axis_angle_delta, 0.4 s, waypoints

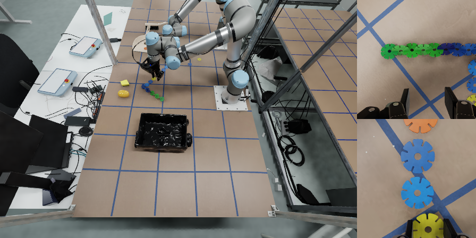R 528 -9 24, 0 0 -100, 84 -54 0, 38. L 596 333 175, 0 0 -100, 82 -57 0, 44. Camera 460 1130 1018, -3 -48 -88, -100 -1 5

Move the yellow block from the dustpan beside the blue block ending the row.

right position: -1.4 0.4 0.0; rotation: 0.00 0.00 -1.00 2.0; gripper: 3.6
left position: 0.0 0.0 0.0; gripper: 4.4
